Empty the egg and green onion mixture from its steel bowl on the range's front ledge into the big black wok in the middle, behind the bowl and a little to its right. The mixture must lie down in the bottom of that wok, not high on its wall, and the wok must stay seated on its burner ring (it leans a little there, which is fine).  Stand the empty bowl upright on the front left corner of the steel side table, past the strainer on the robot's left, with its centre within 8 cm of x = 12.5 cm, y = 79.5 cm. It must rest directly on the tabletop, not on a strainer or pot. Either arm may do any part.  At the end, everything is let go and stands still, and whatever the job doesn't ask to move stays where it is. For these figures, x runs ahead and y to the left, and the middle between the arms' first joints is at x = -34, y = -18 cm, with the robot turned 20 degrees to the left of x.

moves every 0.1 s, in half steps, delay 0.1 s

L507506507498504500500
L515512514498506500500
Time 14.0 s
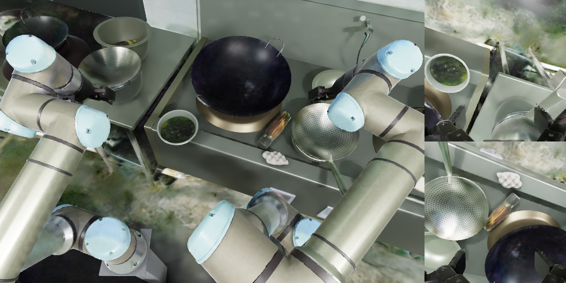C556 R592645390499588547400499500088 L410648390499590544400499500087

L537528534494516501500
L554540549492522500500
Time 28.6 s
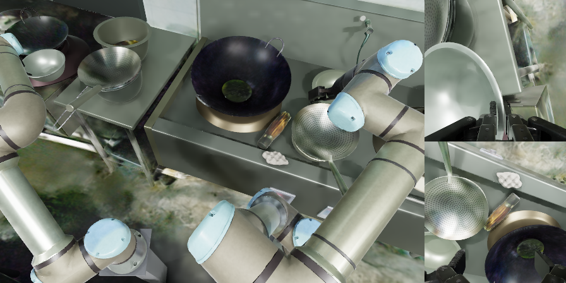C556 R592645390499588547400499500088 L297695469527588539448548429011

L511650516
L523622512
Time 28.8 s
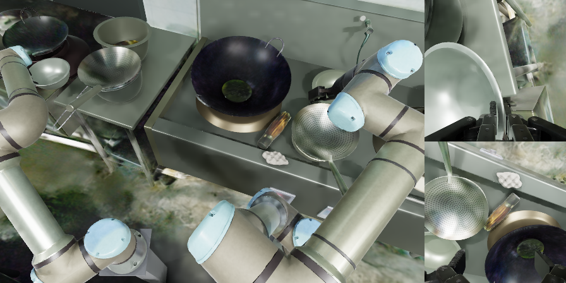C556 R592645390499588547400499500088 L296708471527588539447548430011

L522600510498502498490
L516566507
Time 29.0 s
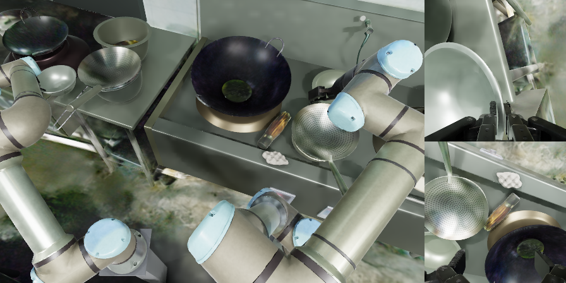C556 R592645390499588547400499500088 L298719472527588539447548430011

L513554506
L509534504
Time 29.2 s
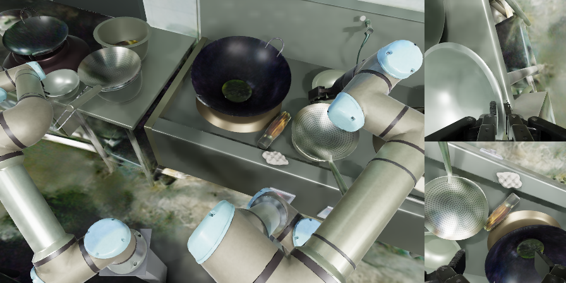C556 R592645390499588547400499500088 L299724473528588539447547430011

L509530502
L507522503
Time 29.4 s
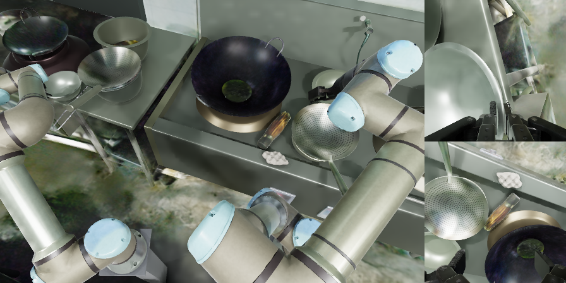C556 R592645390499588547400499500088 L300727473528588539447547430011

L506520501
L504512501
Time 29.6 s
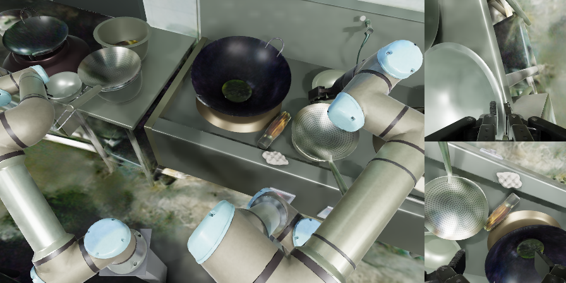C556 R592645390499588547400499500088 L300728473528588539447547430011

L502508500
L502506500
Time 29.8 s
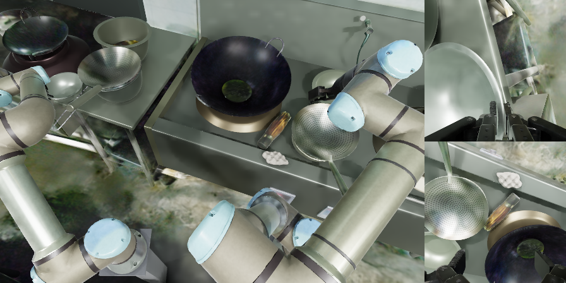C556 R592645390499588547400499500088 L300729473528588539447547430011

L502504500
L502504500
L502504502
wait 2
L500502500500500500529
